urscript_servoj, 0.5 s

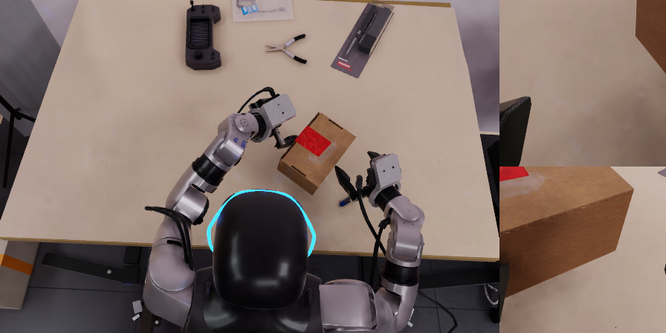R joints -11 -34 -28 -28 27 54 40, 315 -197 121, 82 48 -31, 49 -87 -3, 82. L joints -73 15 -25 15 -2 56 -40, 405 -45 128, 51 -63 -58, -85 -48 -23, 81. Camera -68 5 896, 42 3 -91, 7 -100 0
servoj([-0.2000, -0.5978, -0.4950, -0.4908, 0.4700, 0.9386, 0.7059]) # right
rq_move(1) # right
servoj([-1.2798, 0.2673, -0.4344, 0.2690, -0.0285, 0.9731, -0.6978]) # left
rq_move(3) # left

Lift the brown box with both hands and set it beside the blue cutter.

servoj([-0.2069, -0.6028, -0.4978, -0.4884, 0.4779, 0.9227, 0.7251]) # right
rq_move(0) # right
servoj([-1.2863, 0.2431, -0.4460, 0.2642, -0.0397, 0.9570, -0.7154]) # left
rq_move(0) # left
